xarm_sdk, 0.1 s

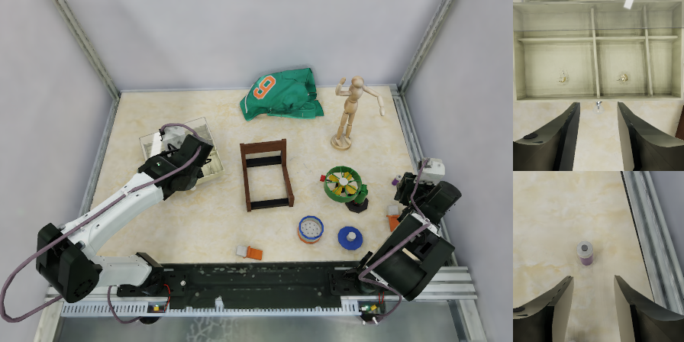R 278 -468 73, 90 -16 -41, -17 -99 0, 39. L 289 207 172, 71 28 -65, 36 -93 0, 35. Camera -165 -23 952, 50 2 -87, 0 -100 -3
right.set_servo_cartesian([278.3, -468.1, 73.4, 179.4, -65.7, -9.1])
right.set_gripper_position(392)
left.set_servo_cartesian([288.9, 206.9, 172.2, -179.6, -49.3, 21.0])
left.set_gripper_position(351)

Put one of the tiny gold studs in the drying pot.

right.set_servo_cartesian([273.6, -458.9, 56.4, 182.0, -64.0, -9.1])
right.set_gripper_position(401)
left.set_gripper_position(360)
